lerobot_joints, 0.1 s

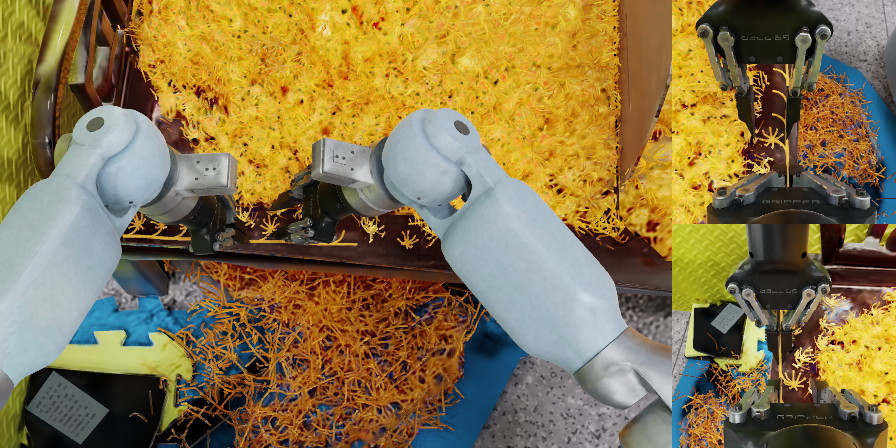R joints -30 79 -6 73 -24 -32 -63, 510 67 27, 12 56 -82, 98 -20 0, 33. L joints 5 -58 42 -67 2 14 66, 500 105 10, -7 -34 -94, -98 20 0, 3. Camera 114 58 1286, 29 -5 -96, -17 -99 0
{"right_j1.pos": -29.6, "right_j2.pos": 79.4, "right_j3.pos": -5.6, "right_j4.pos": 73.0, "right_j5.pos": -23.8, "right_j6.pos": -32.3, "right_j7.pos": -63.0, "right_grip.pos": 32, "left_j1.pos": 5.0, "left_j2.pos": -57.6, "left_j3.pos": 41.6, "left_j4.pos": -66.8, "left_j5.pos": 2.2, "left_j6.pos": 14.4, "left_j7.pos": 66.4, "left_grip.pos": 3}

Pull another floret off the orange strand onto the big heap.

{"right_j1.pos": -29.5, "right_j2.pos": 79.5, "right_j3.pos": -6.6, "right_j4.pos": 71.2, "right_j5.pos": -22.1, "right_j6.pos": -31.1, "right_j7.pos": -61.0, "right_grip.pos": 32, "left_j1.pos": 5.0, "left_j2.pos": -57.6, "left_j3.pos": 41.6, "left_j4.pos": -66.8, "left_j5.pos": 2.2, "left_j6.pos": 14.4, "left_j7.pos": 66.4, "left_grip.pos": 0}
